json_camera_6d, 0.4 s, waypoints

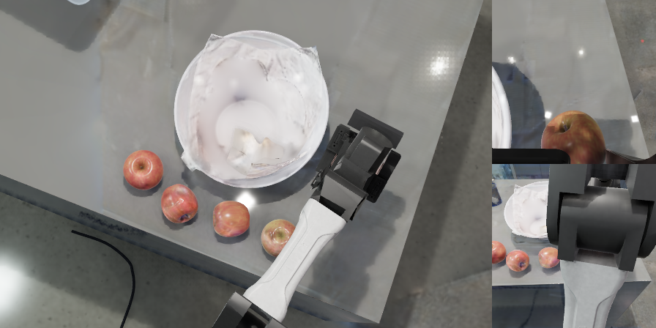R 205 16 1185, 32 -29 90, 87 47 -16, 71. Camera 1301, 0 -24 -97
{"arm": {"position": [0.205, 0.016, 1.185], "rotation": [0.378, -0.831, -0.407, 0.868, 0.471, -0.155], "gripper": 0.071}}

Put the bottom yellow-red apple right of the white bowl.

{"arm": {"position": [0.220, 0.023, 1.234], "rotation": [0.494, -0.797, -0.348, 0.813, 0.565, -0.140], "gripper": 0.054}}
